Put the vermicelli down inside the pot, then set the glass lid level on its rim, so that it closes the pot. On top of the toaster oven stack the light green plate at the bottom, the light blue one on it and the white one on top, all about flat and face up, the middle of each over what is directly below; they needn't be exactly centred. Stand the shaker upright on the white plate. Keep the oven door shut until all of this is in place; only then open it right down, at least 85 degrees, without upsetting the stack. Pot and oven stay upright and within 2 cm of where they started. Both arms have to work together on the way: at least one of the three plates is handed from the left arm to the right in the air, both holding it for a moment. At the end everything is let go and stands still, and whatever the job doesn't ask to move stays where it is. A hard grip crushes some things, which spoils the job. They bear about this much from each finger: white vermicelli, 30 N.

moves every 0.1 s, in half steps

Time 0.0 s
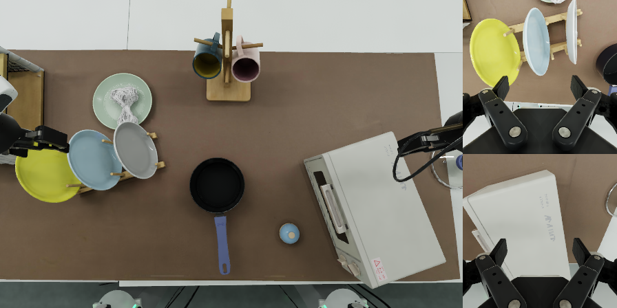C583 R606639267505599486600496508087e604582159 L404640267503599488600498510088e400583156

R514508500 L502512510500500500467
R528518499500502500500 L502522518502500500467
R568542500502506500500 L509554544506500502468
R602564502504510500500 L514582568510500502483
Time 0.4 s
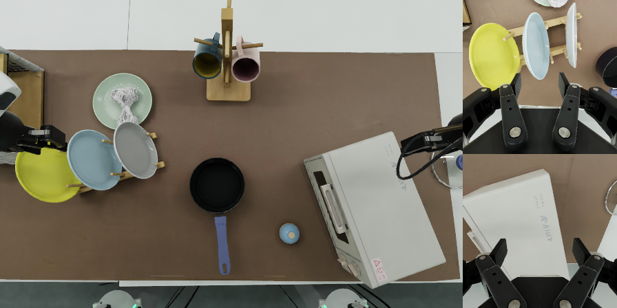C583 R610641267505599486600496506087e605582159 L404643270504599490599497510056e400583158

R630582501506514500500 L520610588514500504500
R644592497506516500500 L524624595516498504500
R646594493508520500500 L526628599518498506500
R644594493510522500500 L526626599520496508500
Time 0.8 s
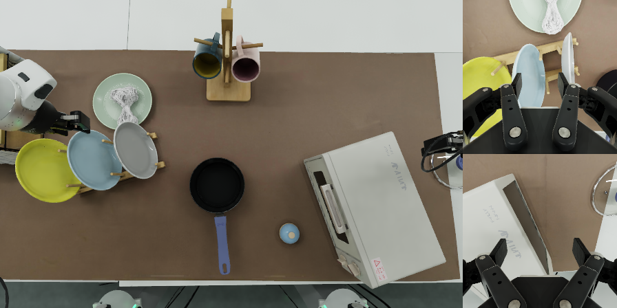C583 R632655267503599488600496495087e608582159 L407661285504600498600496509055e400586165

R640592495510524500500 L526624599522496510500
R638592497510524500500 L526620599522496510500
R636592499510526502500 L526620597520496510500
R636592503510526502500 L526620597520496510500
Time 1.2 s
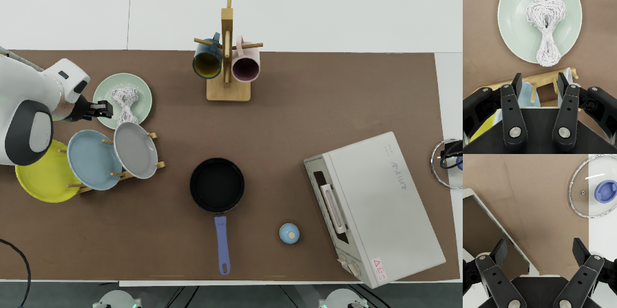C583 R654668266503600492598496480087e612583161 L411679299502600509600497509055e400590175

R634594505510526504500 L524614593516498508500
R634594507510526504500 L524606587514498508500
R636594509510524504500 L518578570508498506500
R636592509510522502500 L513550558506496506500
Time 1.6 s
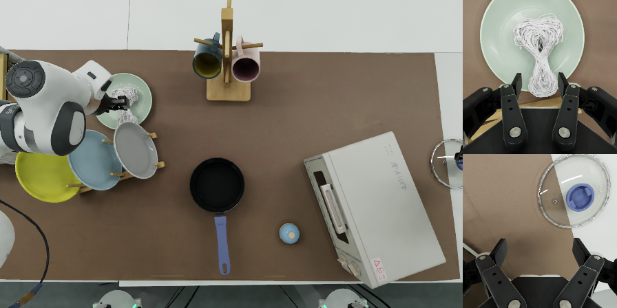C583 R676683265501600496594497466087e618586168 L414696309501599515600497509055e401596185

R630586511510518502500 L507522542504496506500
R624578515508514502500 L503502528504496506500
R596556518506508502500 L500494520504496506500
R572540520504504500500 L500492514504498506500
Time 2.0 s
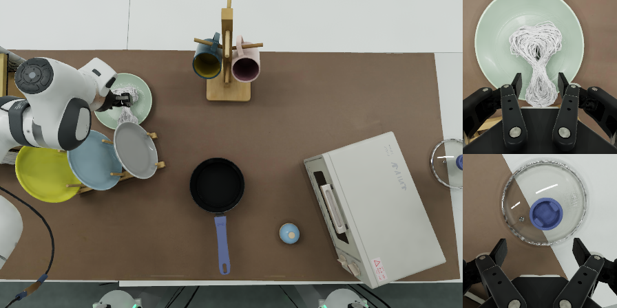C583 R693695264500600498591499458087e624590175 L415698312501599516600497509055e401598188

R541518523 L500494512504498506500
R518504522 L500496510504498506500
R506496520 L502498510
R502494516 L500500506
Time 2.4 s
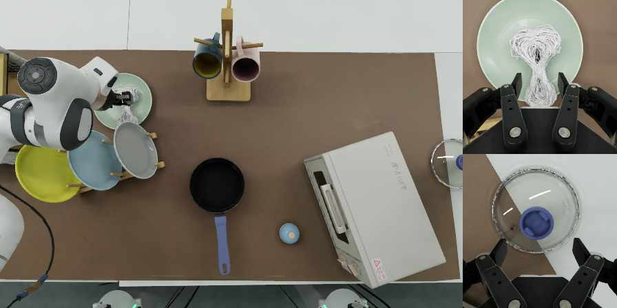C583 R697697265501600498591498458087e626593178 L415697313499599517600499510055e401598188

R502494514 L498500504
R500496512 L496502504
R502498510 L496502502
R502500506
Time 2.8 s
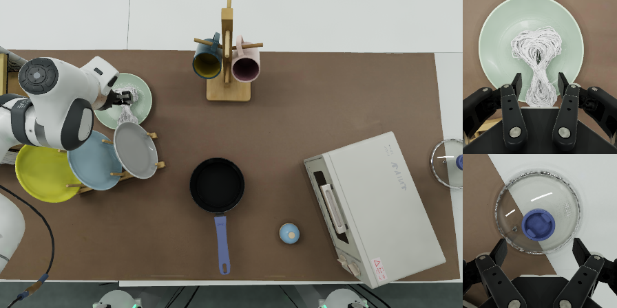C583 R697696266500600499591499458087e626593178 L415697314498598517599500510055e402599188

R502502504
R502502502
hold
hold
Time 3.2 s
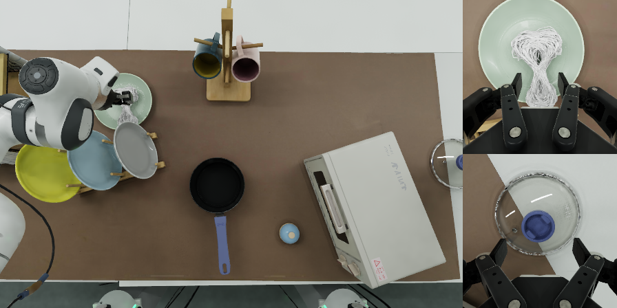C583 R697696267501600499591499459087e626593178 L415698314498598517599500510055e402599188

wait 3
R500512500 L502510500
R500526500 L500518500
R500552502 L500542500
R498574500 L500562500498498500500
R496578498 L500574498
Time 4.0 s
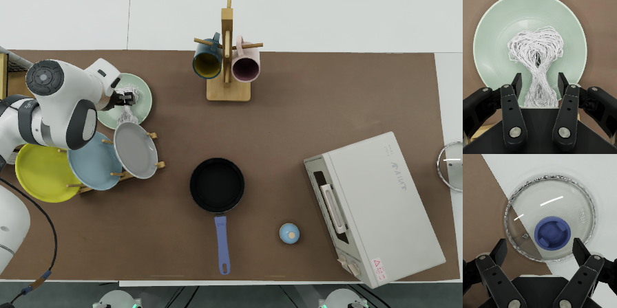C583 R698703268501600500591499458087e627595181 L415703315498599517599500510055e402600190

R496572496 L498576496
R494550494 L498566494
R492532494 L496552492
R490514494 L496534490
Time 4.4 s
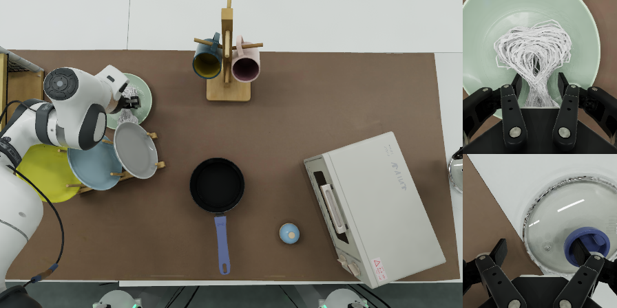C583 R699710268501600499591498458087e628597184 L415713315499599516599500510055e402604194

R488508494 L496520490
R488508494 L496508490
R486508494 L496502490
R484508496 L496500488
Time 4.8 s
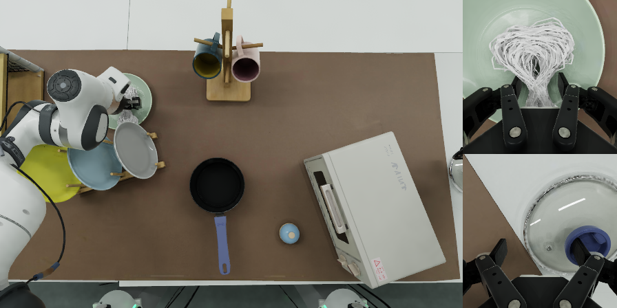C583 R699710268502600499591498458087e628597184 L415715315499599516599500510055e402605195

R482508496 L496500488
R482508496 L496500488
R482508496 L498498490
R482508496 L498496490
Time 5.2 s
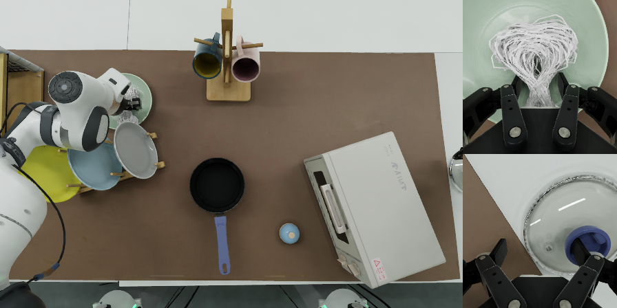C583 R699710268502600499591498458087e628597184 L415716315498599517599500511055e402605195

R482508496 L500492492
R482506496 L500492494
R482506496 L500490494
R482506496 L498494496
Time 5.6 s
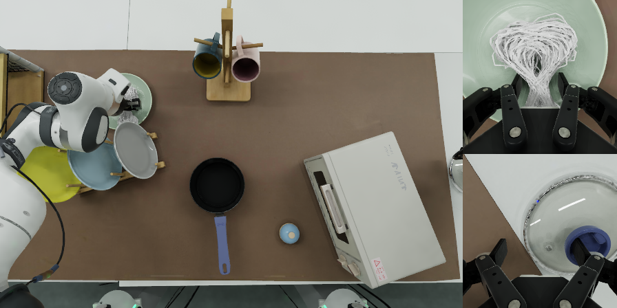C583 R699710268502600499591498458087e628597184 L415715314498599517599500511055e402604194

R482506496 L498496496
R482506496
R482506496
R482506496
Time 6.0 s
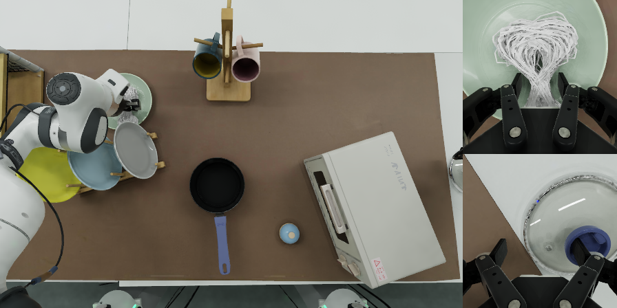C583 R699710268502600499591498458087e628597184 L414715314498599517599500511055e402604194

R482506496
R482506496
R484500496 L502502502500500500472
R486494496 L502502502500500500472
R490474498 L502502502500500500473
